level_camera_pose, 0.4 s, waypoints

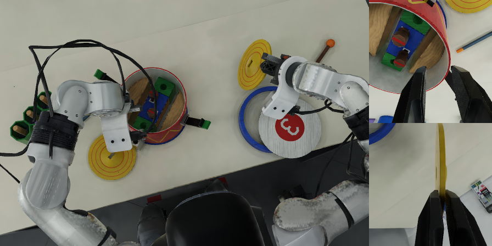R 171 760 292, -34 81 48, -88 -45 14, 5. L -130 776 205, 2 98 19, -99 4 -13, 25. Camera 932, 0 98 22, 100 0 0
R543690323466581548412455514005 L467694301502598519401504487025

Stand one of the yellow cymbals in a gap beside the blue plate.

R543690323466581548412455514000 L465695306506594535400504506024
